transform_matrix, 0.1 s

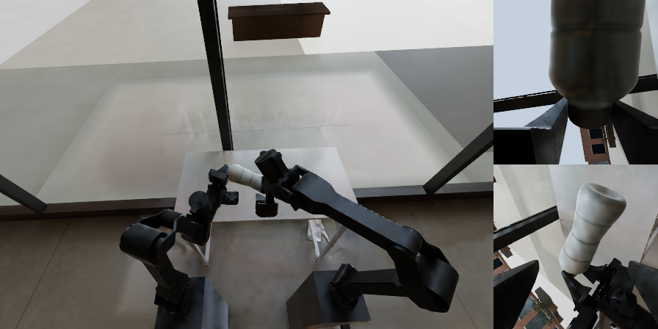R 293 -13 279, 65 32 -69, -75 12 -66, 86. L 384 104 224, 93 -35 8, 14 16 -98, 34. Camera -95 23 845, 63 0 -78, -4 -100 -3
right matrix: 0.132 -0.747 0.652 0.293 -0.940 0.115 0.322 -0.013 -0.316 -0.655 -0.686 0.279; gripper: 0.086
left matrix: -0.326 0.139 0.935 0.384 -0.924 0.161 -0.347 0.104 -0.199 -0.977 0.076 0.224; gripper: 0.034

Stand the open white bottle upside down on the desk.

right matrix: 0.109 -0.746 0.657 0.295 -0.937 0.143 0.318 -0.011 -0.332 -0.650 -0.684 0.278
left matrix: -0.312 0.124 0.942 0.385 -0.938 0.120 -0.326 0.113 -0.153 -0.985 0.079 0.223; gripper: 0.024
